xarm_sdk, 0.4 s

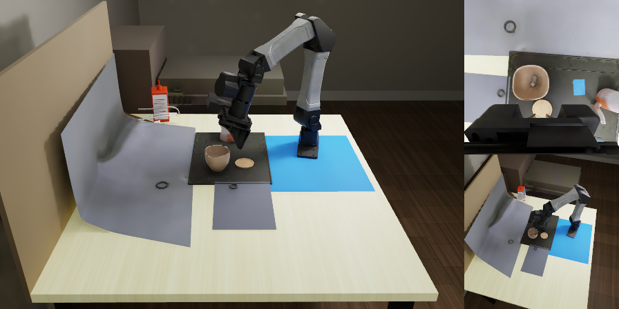R 211 187 79, 30 12 -94, 27 -96 -4, 22. Camera 1 1437 723, 16 -87 -47, -98 -19 0
arm.set_servo_cartesian([210.7, 186.8, 79.2, -177.6, -19.0, 15.0])
arm.set_gripper_position(251)

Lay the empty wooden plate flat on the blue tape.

arm.set_servo_cartesian([182.1, 173.4, 50.6, -179.0, -15.5, 29.9])
arm.set_gripper_position(249)
